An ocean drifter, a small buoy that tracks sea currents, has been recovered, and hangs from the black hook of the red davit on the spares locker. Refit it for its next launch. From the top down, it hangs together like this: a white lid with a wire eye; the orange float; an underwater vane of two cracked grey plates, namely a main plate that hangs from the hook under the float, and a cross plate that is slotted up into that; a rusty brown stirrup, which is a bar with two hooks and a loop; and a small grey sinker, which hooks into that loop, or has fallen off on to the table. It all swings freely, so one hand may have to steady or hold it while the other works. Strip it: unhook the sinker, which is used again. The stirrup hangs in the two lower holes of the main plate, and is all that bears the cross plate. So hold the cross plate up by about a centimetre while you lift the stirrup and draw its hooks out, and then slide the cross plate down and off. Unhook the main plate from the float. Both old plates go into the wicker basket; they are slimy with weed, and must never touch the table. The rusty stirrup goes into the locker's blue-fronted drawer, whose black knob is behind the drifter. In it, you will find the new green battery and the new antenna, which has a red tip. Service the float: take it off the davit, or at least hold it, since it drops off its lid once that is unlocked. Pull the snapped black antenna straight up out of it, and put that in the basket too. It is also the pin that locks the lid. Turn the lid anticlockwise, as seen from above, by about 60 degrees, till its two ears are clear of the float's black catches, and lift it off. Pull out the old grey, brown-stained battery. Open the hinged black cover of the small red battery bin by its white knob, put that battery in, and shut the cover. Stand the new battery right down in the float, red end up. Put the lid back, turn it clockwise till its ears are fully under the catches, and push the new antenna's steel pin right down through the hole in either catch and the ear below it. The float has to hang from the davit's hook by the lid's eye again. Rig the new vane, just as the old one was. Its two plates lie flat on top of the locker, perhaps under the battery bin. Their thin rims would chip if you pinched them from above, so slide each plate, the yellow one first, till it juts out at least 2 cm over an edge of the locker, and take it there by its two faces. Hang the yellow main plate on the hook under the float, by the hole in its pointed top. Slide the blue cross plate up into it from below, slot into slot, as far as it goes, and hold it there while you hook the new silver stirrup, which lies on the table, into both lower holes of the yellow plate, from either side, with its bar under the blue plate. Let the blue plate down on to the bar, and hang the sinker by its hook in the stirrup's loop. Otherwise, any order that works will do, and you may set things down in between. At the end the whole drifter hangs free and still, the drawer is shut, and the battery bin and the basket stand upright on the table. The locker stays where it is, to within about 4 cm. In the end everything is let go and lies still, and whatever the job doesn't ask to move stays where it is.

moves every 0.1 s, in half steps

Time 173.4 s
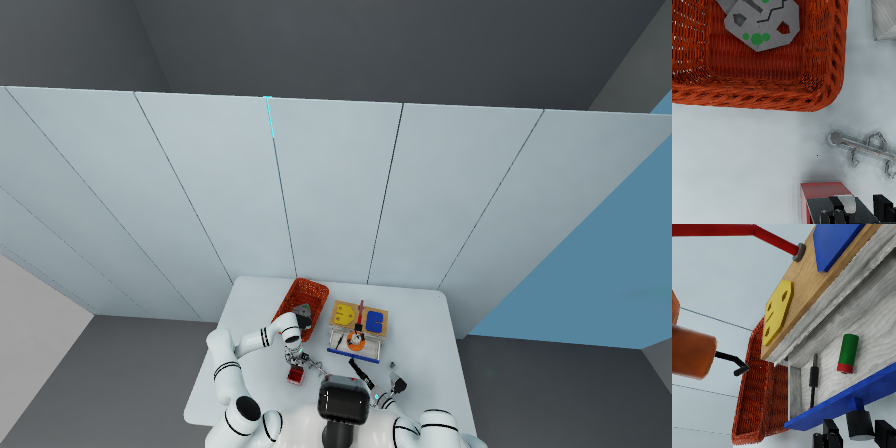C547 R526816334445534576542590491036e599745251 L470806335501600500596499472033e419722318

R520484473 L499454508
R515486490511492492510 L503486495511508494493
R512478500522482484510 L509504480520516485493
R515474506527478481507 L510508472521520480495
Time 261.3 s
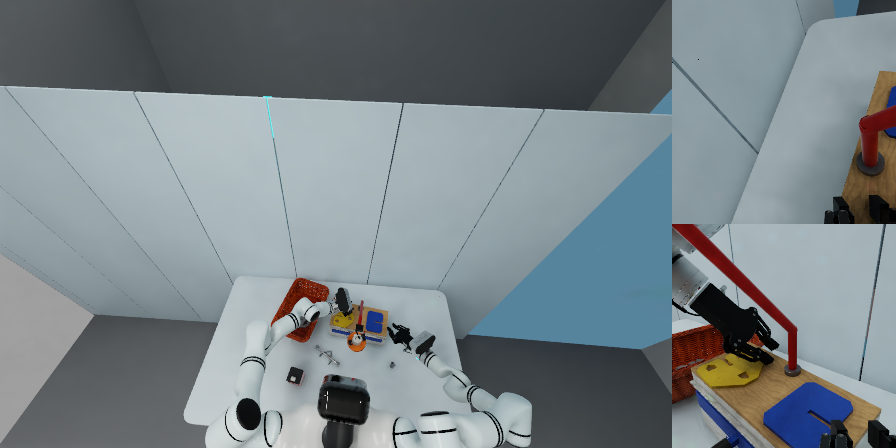C547 R569793366450544575585508552024e623717270 L528803394553574541526532409025e445724325

R494494527479528520500 L496502472
R491502522477528520500 L494502473
R484506515477526522500 L490502473
R484506517477528522500 L488504474
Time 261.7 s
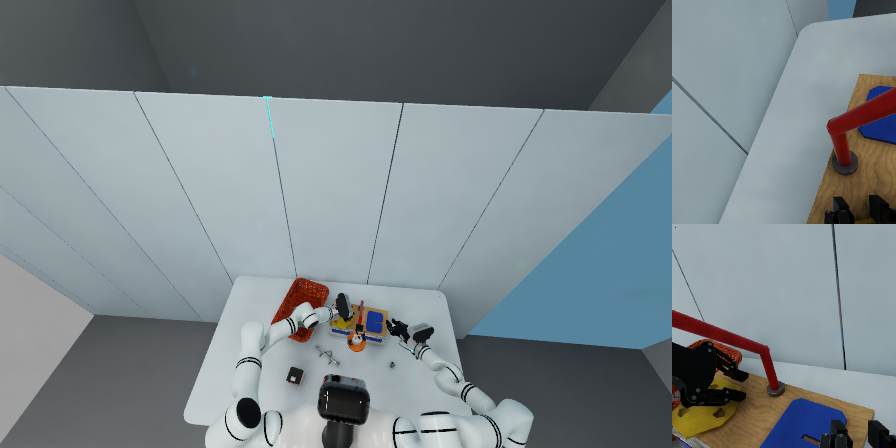C547 R568792372460549577591526532024e620722267 L528803388554574541526532409025e441725324

R482506517477528522500 L486504474
R478510514475528524500 L484504474
R478512514475526524500 L483486484502502502500
R476508516477526522500 L483468495506504501500
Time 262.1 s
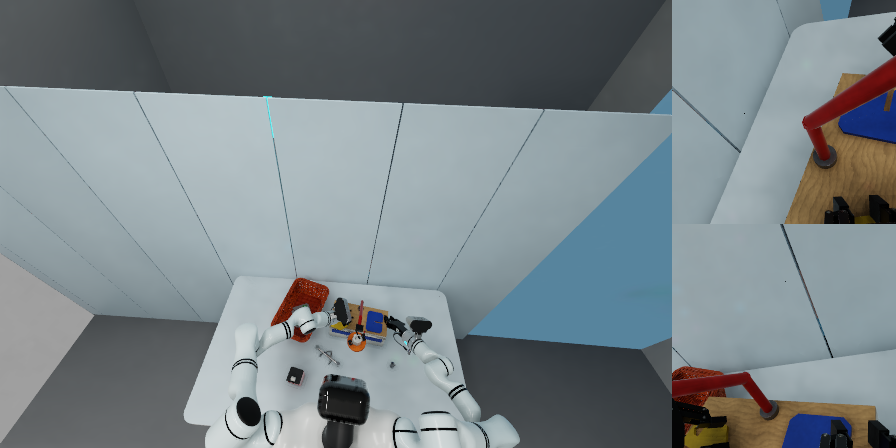C547 R567793375466555576591541510024e613734263 L527802383554574541525532409025e437726323

R477506518477526522500e442558517 L472474488518512499500
R473500522479526522500 L459490472528518500500
R473502522477526522500 L447506462531520501500
R475498524479524522500 L450504463531520501500
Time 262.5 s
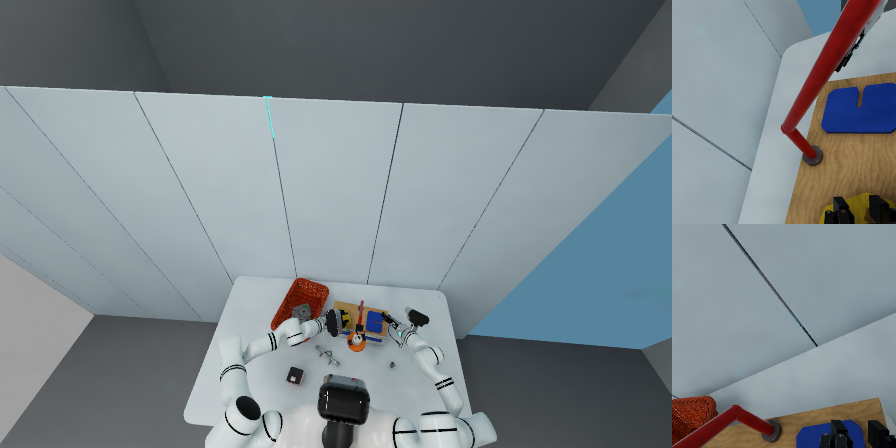C547 R564794380473564572581555481024e602744269 L520797377561564547512551415025e423729315

R478498526481524521500 L448504464531520501500
R479500524479524520500 L449502461532520499500
R477500524479524520500 L451502461532520499500
R478498526479524520500 L453504459530520499500
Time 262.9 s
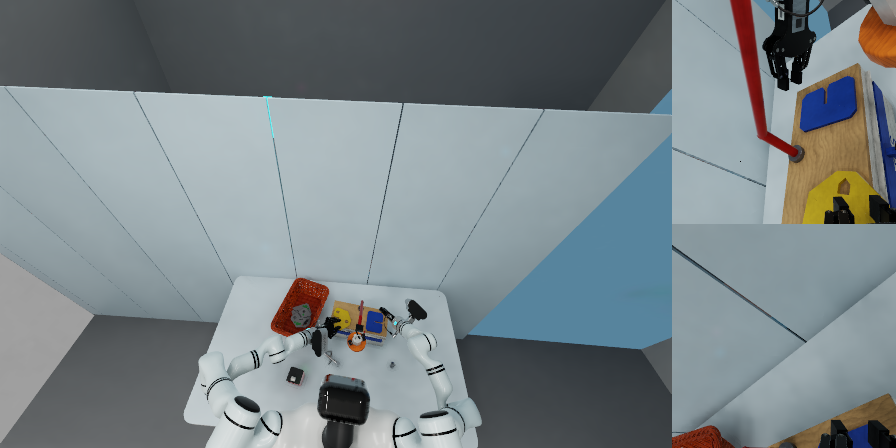C547 R562795384477571566567561458024e596745280 L512797369569552550500570428025e412734301

R479500524479526520500 L460506466531512501500
R480498525479526520500 L463512473533506503500
R477498524479524520500 L476516477533496505500
R477498524479524520500 L485520482533488505500
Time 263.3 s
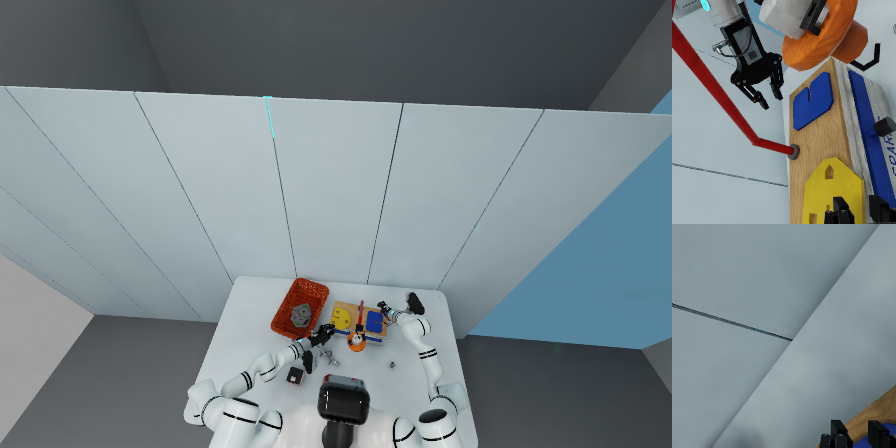C547 R560795389479578559547561436024e591744291 L506798364569540560494586449025e412742283

R477498524479524520500 L493520481533484503500
R479498524479524520500 L491520483533484503500
R484498515488514512500 L496512488518490499500
R489498506 L498512490514492500500
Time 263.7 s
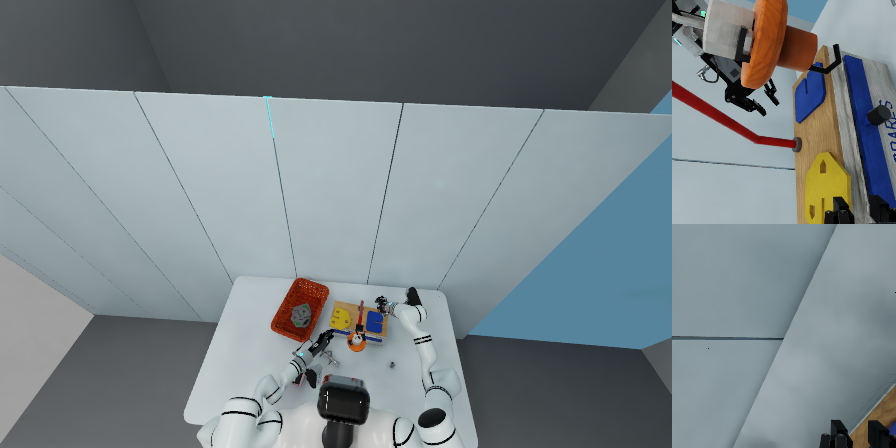C547 R557795392479582553532557425024e587740299 L505801362563529572495594467025e425752263

R494500501 L495508495523492504500
R496498501 L494516491521490503500
R496498501 L499504494510494498500
R496500499 L499504494510494498500
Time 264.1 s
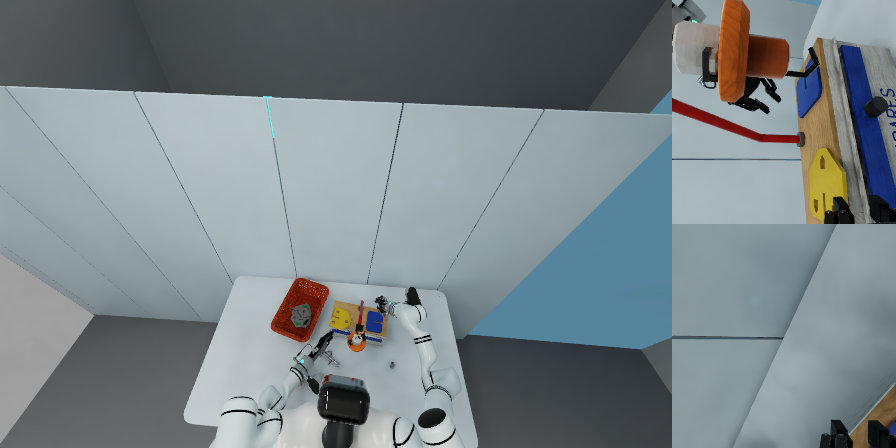C547 R557795392478582553532557424024e587740299 L504802360560520578494598479025e434754258

L495506495516494501500
L495514493517492503500
L497506494516492501500
L501504496508496499500e512504510
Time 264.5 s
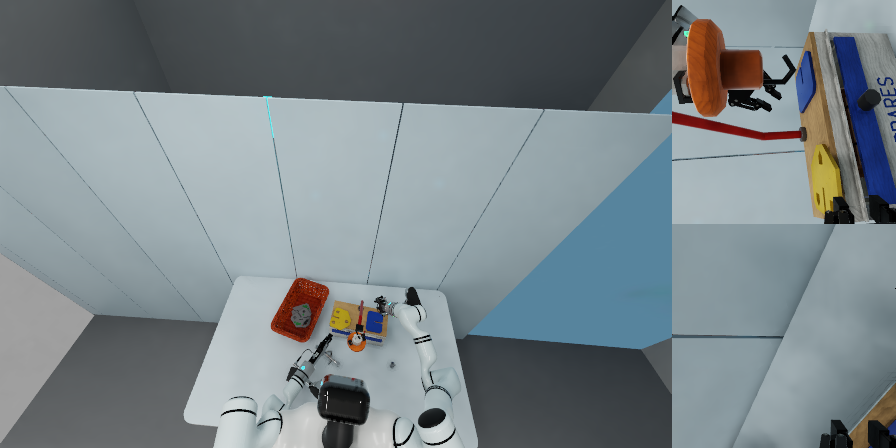C547 R557795392478582553532557424024e587740299 L503804359556513582492599490025e441755257

hold
L500498502
hold
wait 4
L503494506486504498500
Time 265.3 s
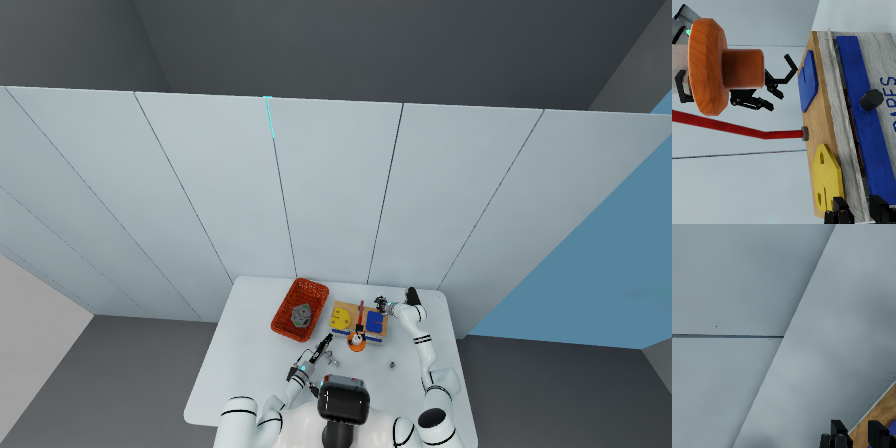C547 R557795392478582553532557424024e587740299 L504804359556514581494599488025e439755258

L506488511471510494500
L500484512467512495500
L498492512465512499500
L504486514465514497500
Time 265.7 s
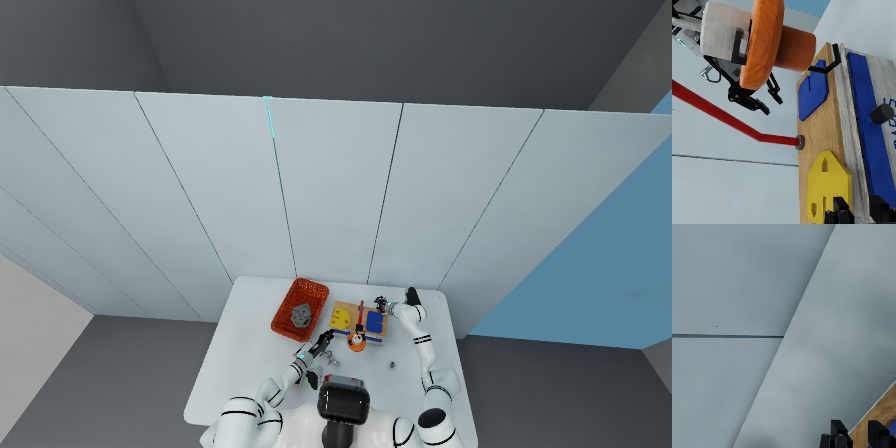C547 R557795392478582553532557424024e587740299 L505801361562527573497594467025e426752262

L504486514465514497500
L502486516467514499500
L506484515467514497500
L509486519469508497500
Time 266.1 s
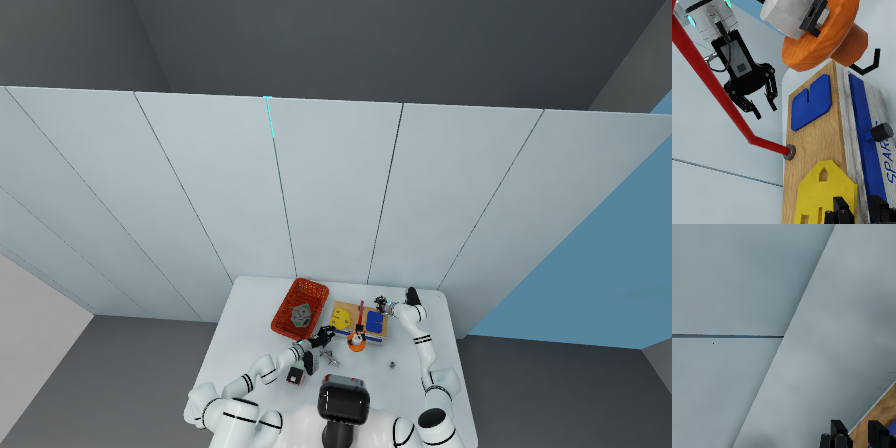C547 R557795392478582553532557424024e587740299 L507799364570544556498581441025e411741286

L514486524469504499500
L522492523470494501500
L525492530472484502500
L532498523470480501500
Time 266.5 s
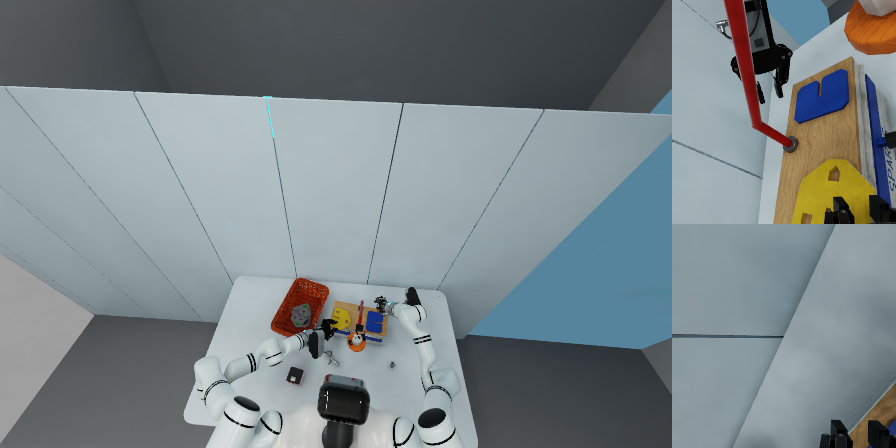C547 R557795392478582553532557424024e587740299 L510798369566556550503565424025e412733301

L536500523469480499500
L538500522469480499500
L536500525470480501500
L536500521472482500500
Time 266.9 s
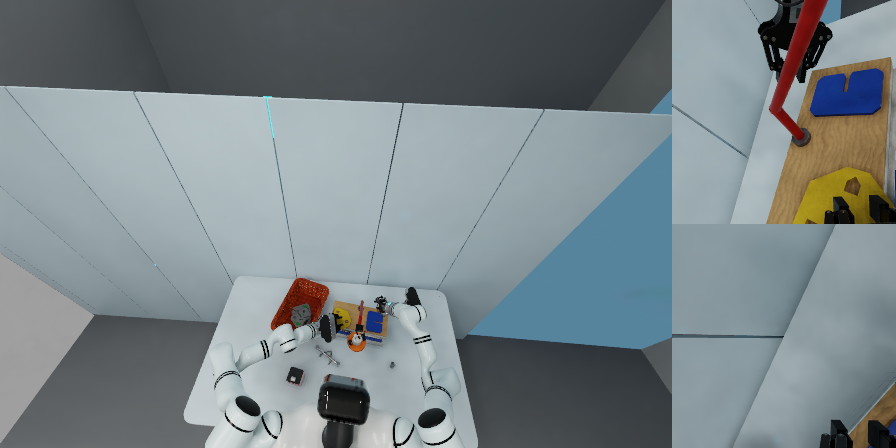C547 R557795392478582553532557424024e587740299 L516799375558566547516547413025e420732311

L531498517476484500500
L526500512480488501500
L517498505490494500500
L513500504494496499500
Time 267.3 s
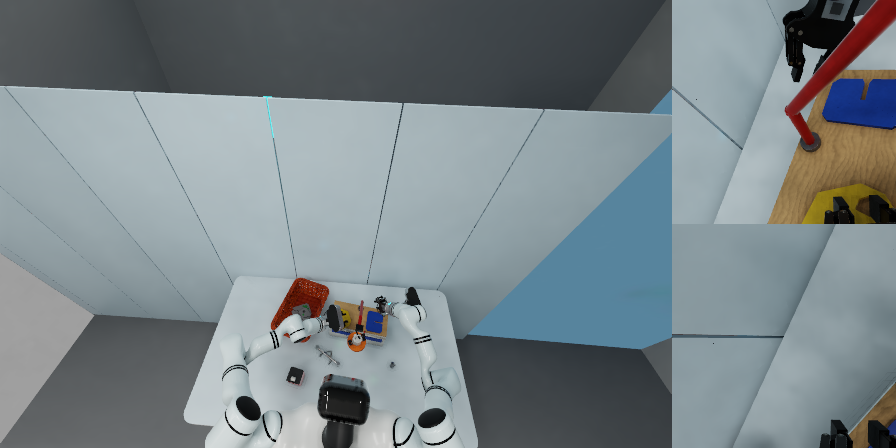C547 R557795392478582553532557424024e587740299 L520799377555572543522537410025e427730317

L509506507494496499500
L511504508494496499500
L511502508
L511502508496498501500
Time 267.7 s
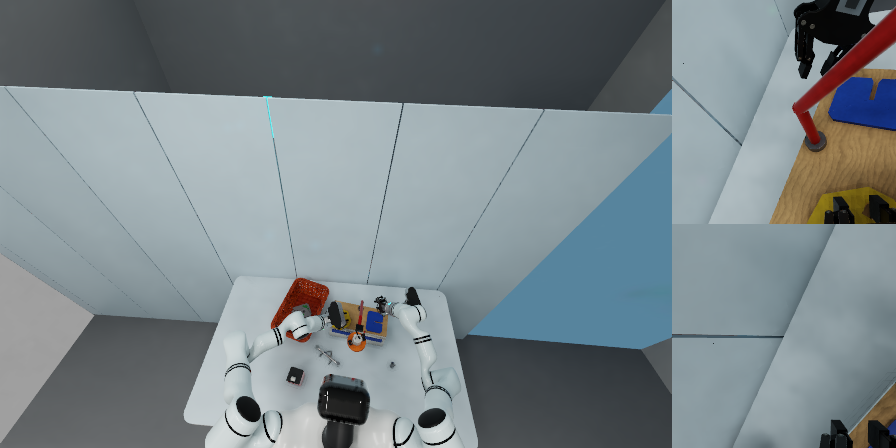C547 R557795392478582553532557424024e587740299 L521800379554573542525534409025e430729318

L511502508494498501500
L511500504
L506500501
L504500497
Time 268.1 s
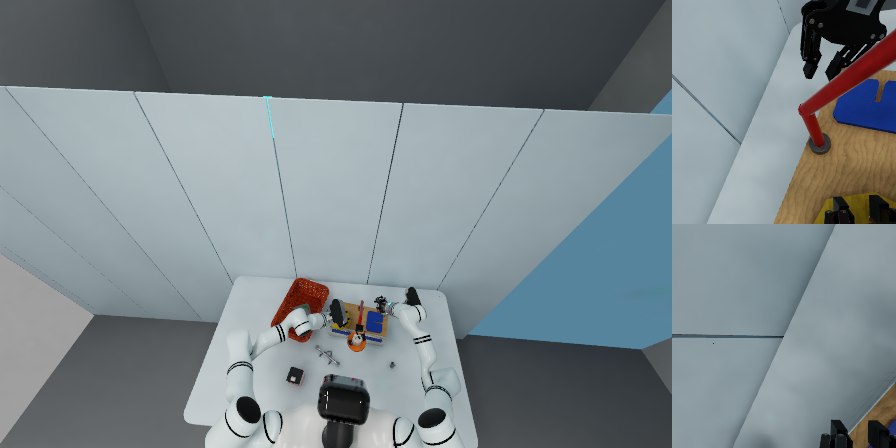C547 R557795392478582553532557424024e587740299 L522800381553574541525532409025e432728320

hold
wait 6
L500508500
L500514500
L498518498
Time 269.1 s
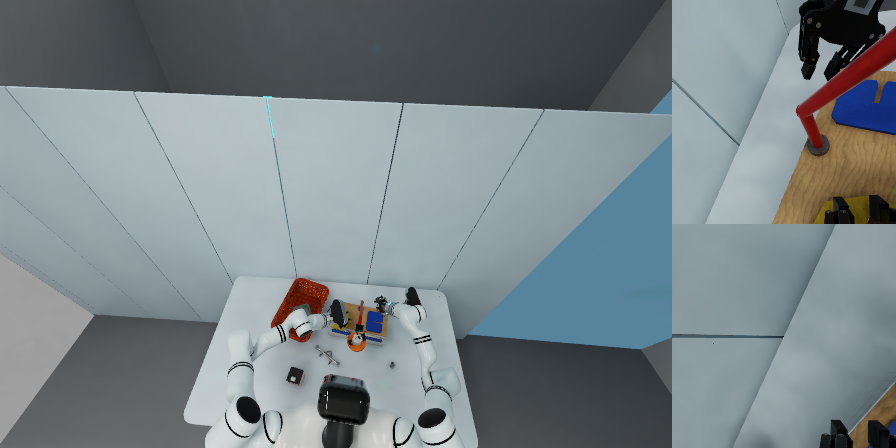C547 R557795392478582553532557424024e587740299 L523801380553574541525532409025e432729320

L498520498
L489514492
L483506484
L477504481
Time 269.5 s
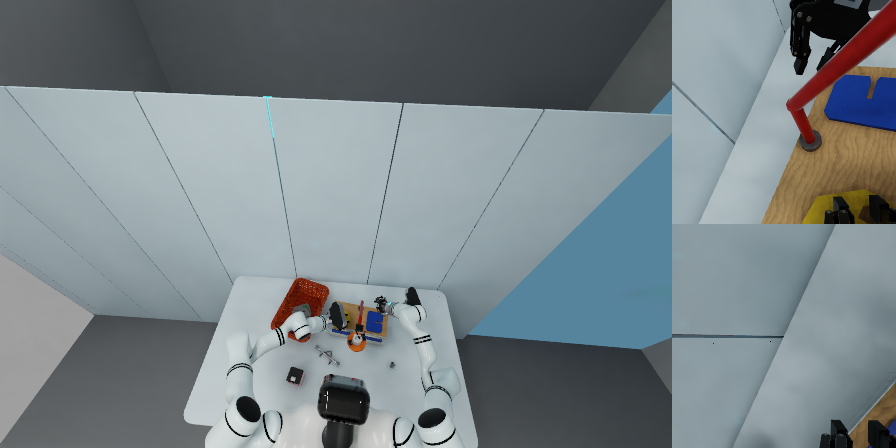C547 R557795392478582553532557424024e587740299 L522802378554574541525532409025e431730318

L473506482
L473506482
L475506482
L477506485
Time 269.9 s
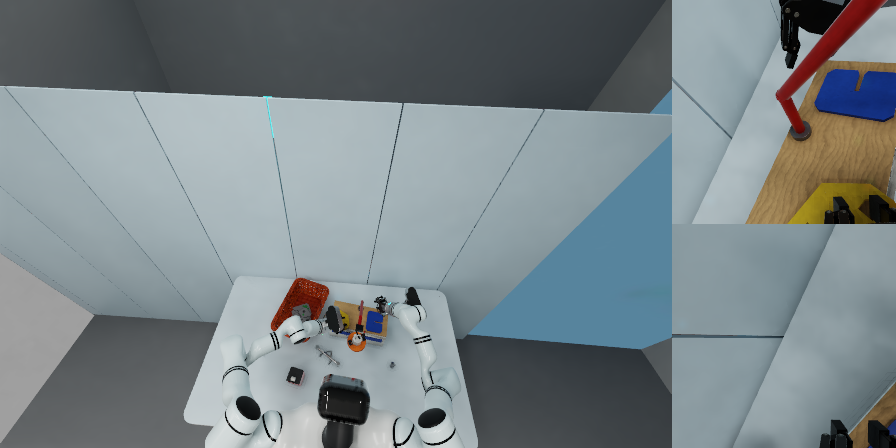C547 R557795392478582553532557424024e587740299 L518802374554574541525532409025e427731315

L480508489
L485490494
L487472496502500502500
L483476495518510499500
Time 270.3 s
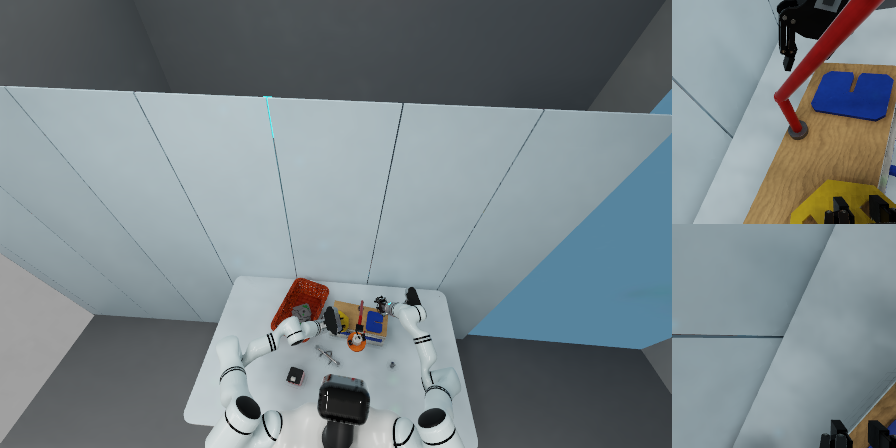C547 R557795392478582553532557424024e587740299 L517800373554574541525533409025e424731315

L476492488530520499500
L465506481531520501500
L469500485530520499500
L469502483532520499500
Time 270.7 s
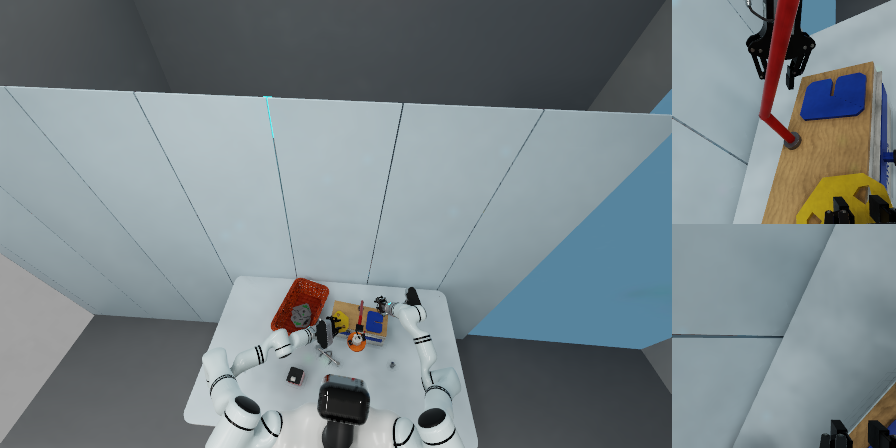C547 R557795392478582553532557424024e587740299 L513797370562561548509555417025e414733305

L469502483532520499500
L473504480530522499500e466498463
L471504484531522501500
L473508486533514503500
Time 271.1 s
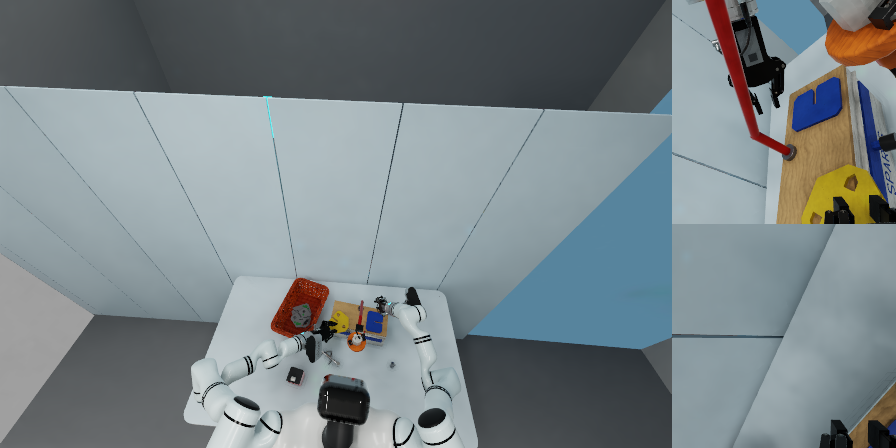C547 R557795392478582553532557424024e587740299 L508797366570550551497574432025e409735296

L477510483535506503500
L483516480533496503500
L485518482533488505500
L489520480533486505500
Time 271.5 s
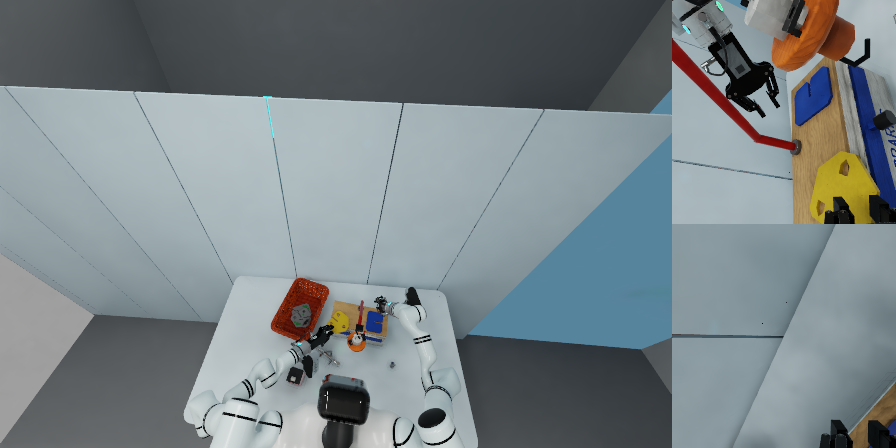C547 R557795392478582553532557424024e587740299 L505799364567537564494589455025e414745277

L493520479533484503500
L493520483531486503500
L498514484524488500500
L496510488520490501500
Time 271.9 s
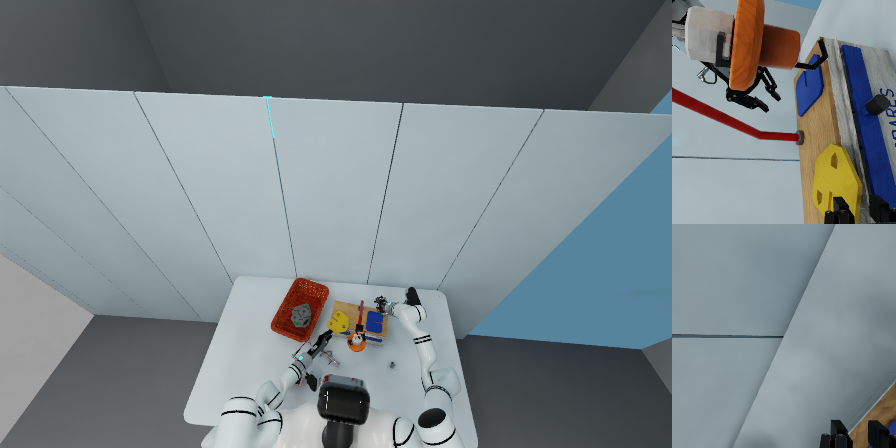C547 R557795392478582553532557424024e587740299 L503802361560524576494597475025e429753260

L499506492510494500500
L499506492510494500500
L497506492516494501500
L496514488518492501500
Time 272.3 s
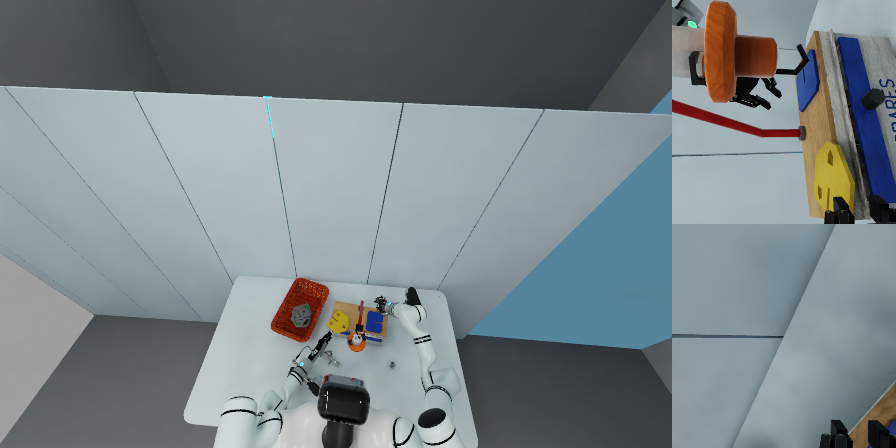C547 R557795392478582553532557424024e587740299 L502804360557517581493599485025e437755257

L499506492518494501500
L503502493508496499500
L504498499
Le491500506
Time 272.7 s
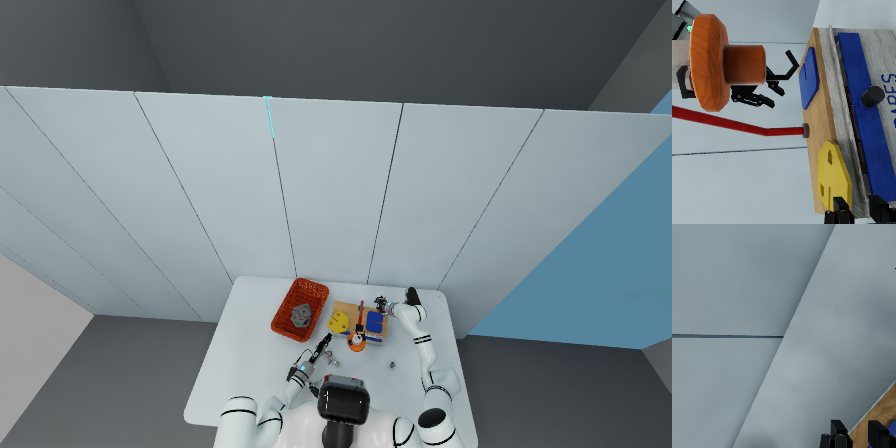C547 R557795392478582553532557424024e587740299 L503804359555512583494599490025e441755257

Le490500504
L498502498
L498504498
hold
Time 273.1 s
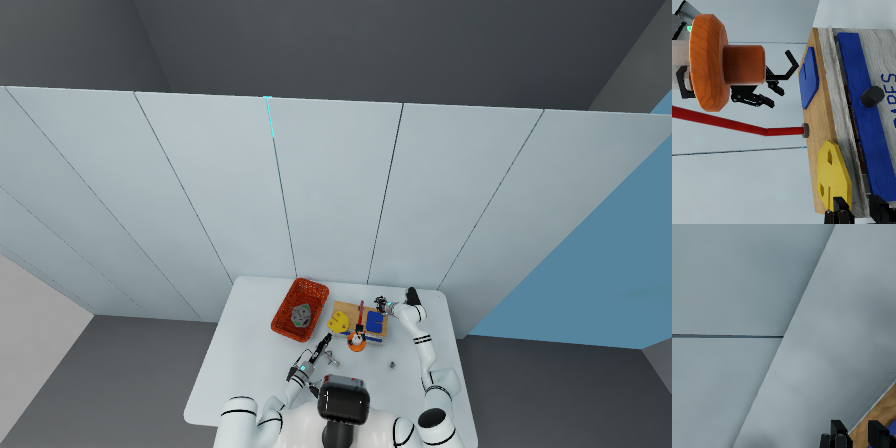C547 R557795392478582553532557424024e587740299 L502804359555512583493599490025e441755258

hold
hold
hold
hold
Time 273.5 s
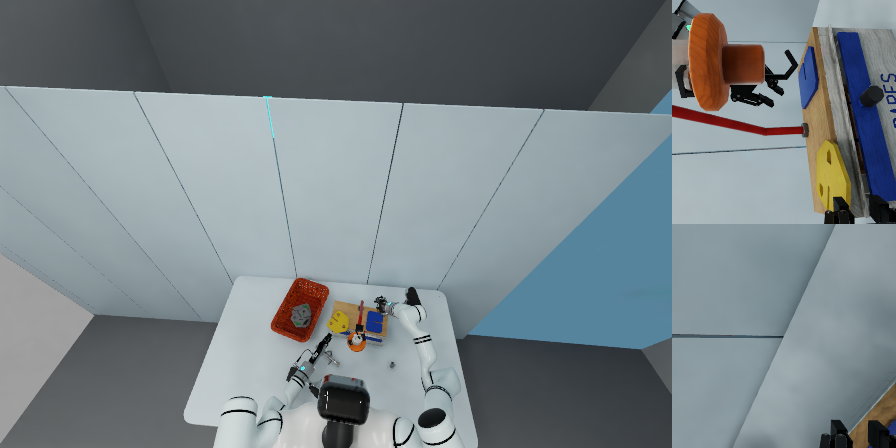C547 R557795392478582553532557424024e587740299 L502804359555512583493599490025e441756258

L512502512
L524502523
L531498528
L526500522
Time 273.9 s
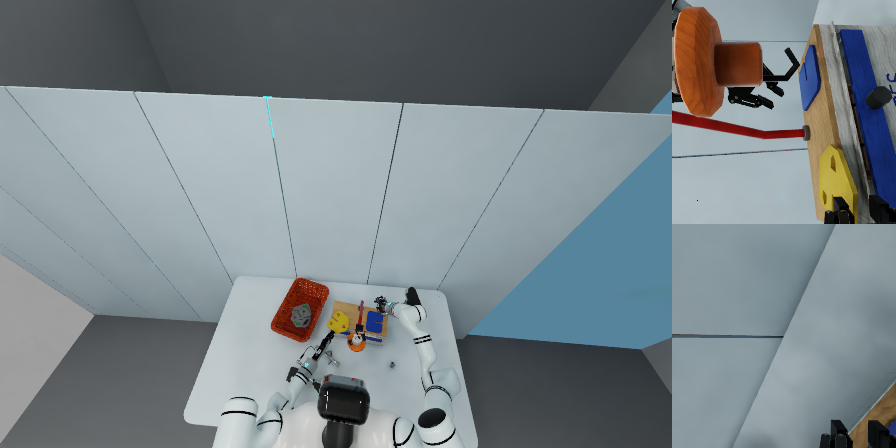C547 R557795392478582553532557424024e587740299 L506805363554512583493599490025e441756262

L519500517500498500500
L514500514
L512502512
L510500513
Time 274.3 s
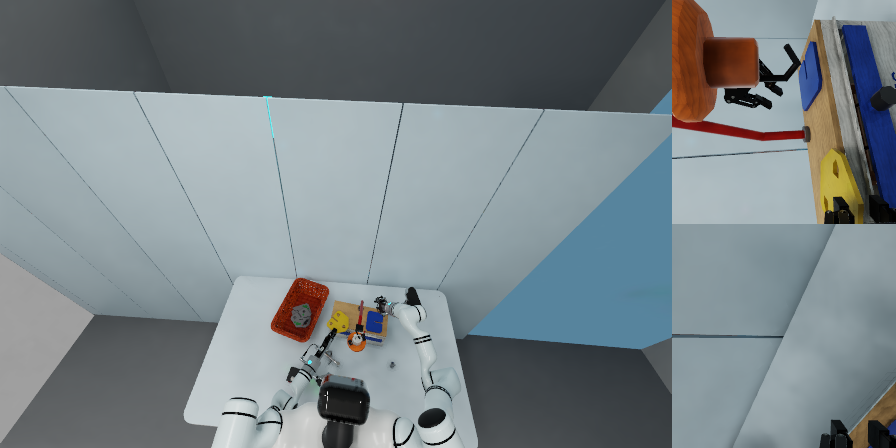C547 R557795392478582553532557424024e587740299 L508805366554512584493599490025e442757267

L510498511
L510500511
L510500511
L507498507
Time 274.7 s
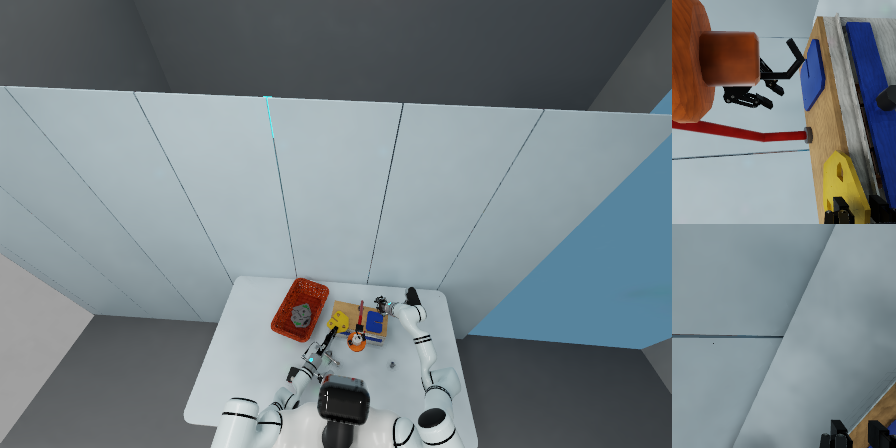C547 R557795392478582553532557424024e587740299 L510805368554512584493599490025e442757269

L505498503500500500475
L502500502500500500475
L502498500500500498487
L502504498498500500495
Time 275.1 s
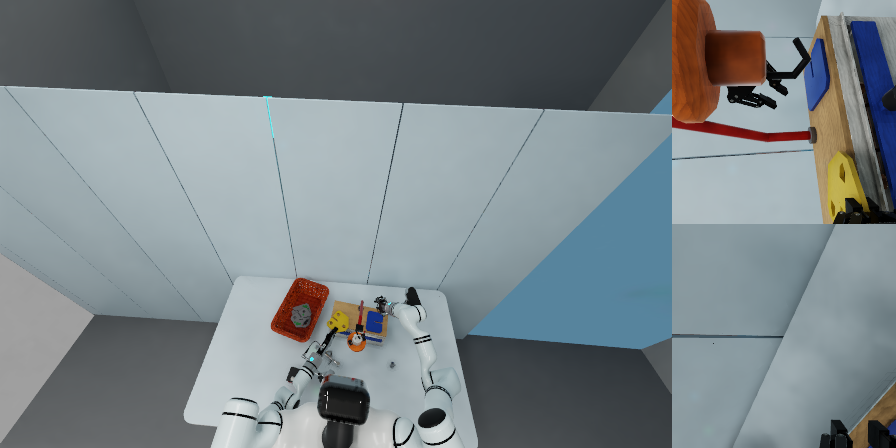C547 R557795392478582553532557424024e587740299 L510804368554511584493599491006e442757270

L502506498498500500495
L500506498498500500495
L500506498
L500506500
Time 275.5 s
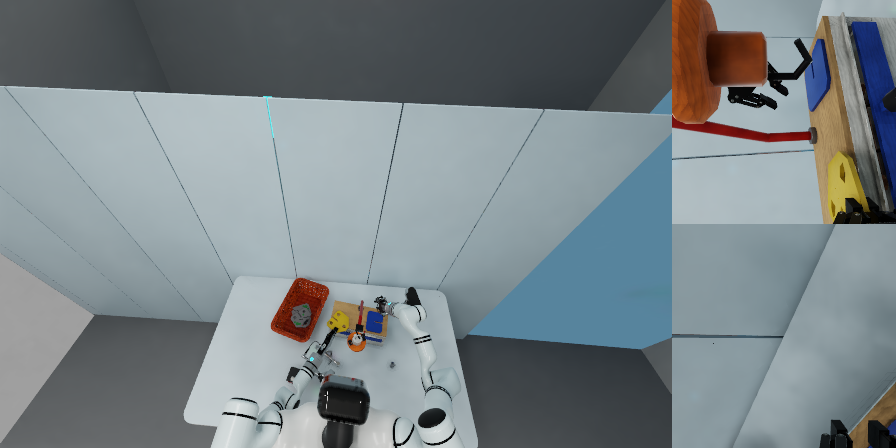C547 R557795392478582553532557424024e587740299 L510804368554511584494599491006e442757270

L500506500
L500506500
L500506498
L500504498
L500504498
L500504498
L499486494
L496466490
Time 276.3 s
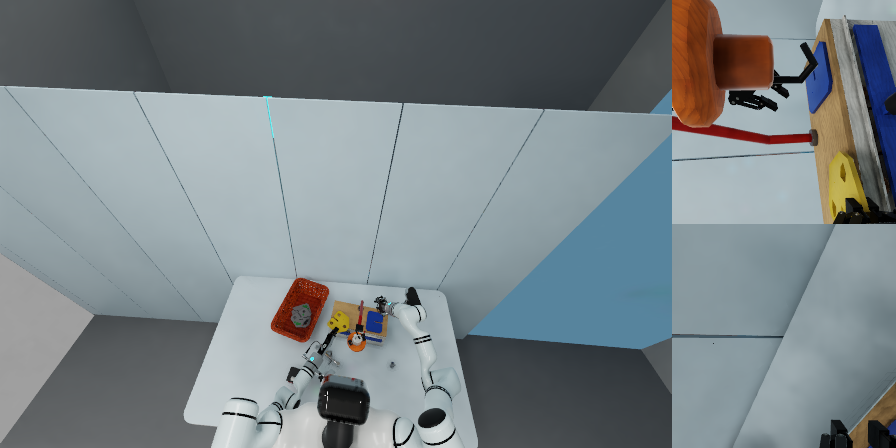C547 R557795392478582553532557424024e587740299 L511804368554512583493599490005e441757269

L477474467
L462486449
L454494440e457486458
L470486466e466490479
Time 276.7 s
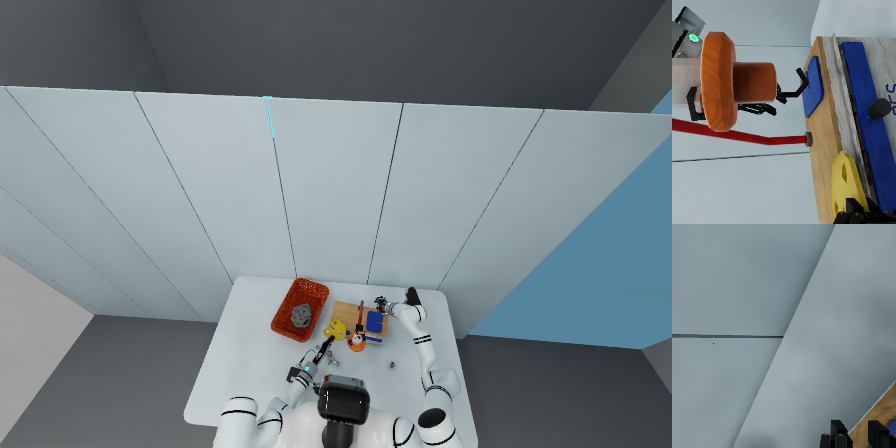C547 R557795392478582553532557424024e586740299 L506802357554514583492599488005e434754259

R499524508 L470488464499500496496
R500550514 L470484450497500492496
R497544509 L471490460499500494496
R496526503 L488488476490502485496
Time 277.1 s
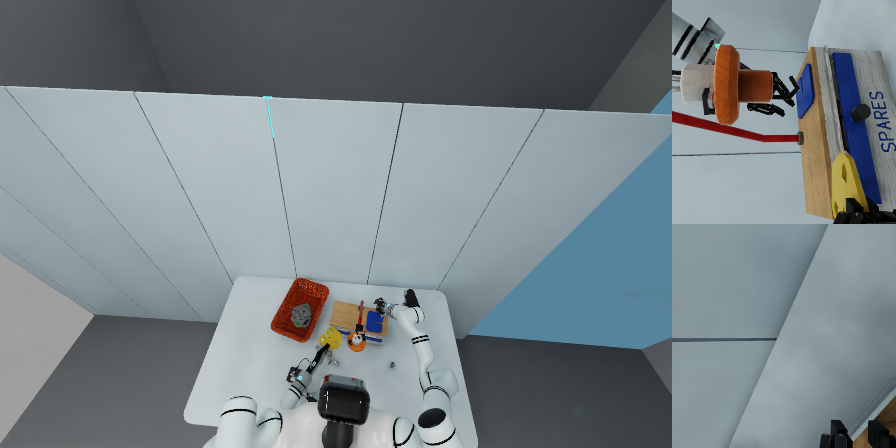C547 R557802394478582553531557424024e585741299 L501803349556516582496599483005e428751255

R496516503 L505482481478504477496
R496510488 L509482478474506476496
R494504477 L509486478474506476496
R494502473 L509486482474506476496
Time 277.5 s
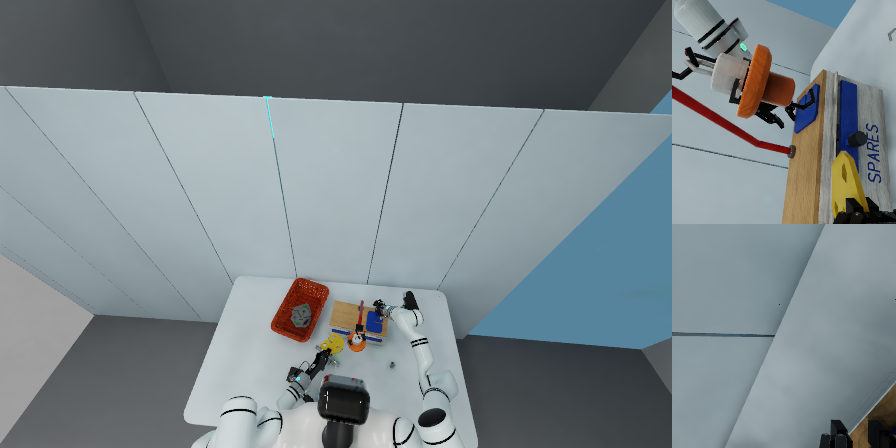C547 R556803392478582553531558425024e585743297 L503802344562523575512592462005e421748255

R495504470e515508477 L514482484476506473496
R495504470e517506477 L514482484476506473496
R502502471 L514482484474508474496
R502502473 L514480484476508473496
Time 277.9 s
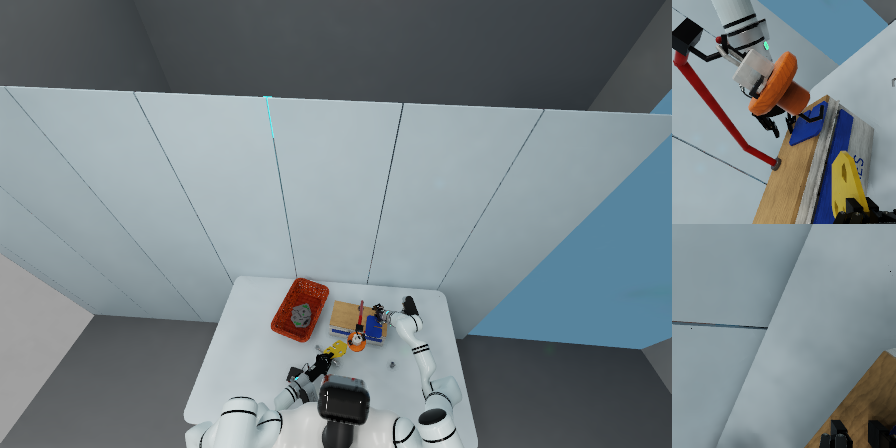C547 R555803386478582553531558425024e587744293 L506802339570526567526578442005e414746261

R497502470 L514480484476508475496
R496484472 L514480484476506475496
R498466476 L514480486476506473496
R500474460500500500506 L514480488480506477496
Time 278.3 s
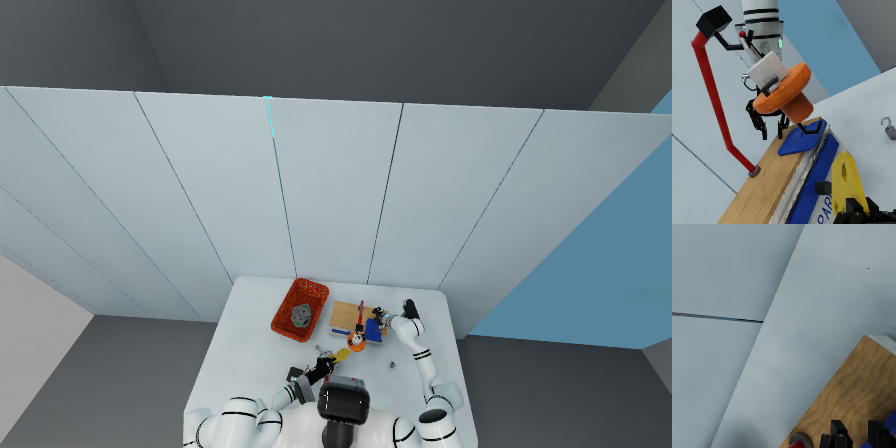C547 R553799380478582553531558425025e588746289 L509801334577527558535558427005e409743268

R502492439500500500506e525510452 L511480492485506482496
R502506423e525514439 L511480492485504482496
R506502448 L506482499492502487496
R506502448 L508482499494504487496
